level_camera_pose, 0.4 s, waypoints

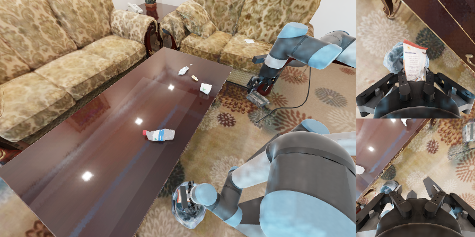R 417 486 552, -1 100 0, 96 1 27, 85. L 77 886 124, -14 98 12, -13 -14 98, 47. Camera 1297, 1 80 60, 100 -1 0
R604622388499600500596501527085 L519721281486598512487486598047

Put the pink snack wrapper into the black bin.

L529738270492600502506499600008
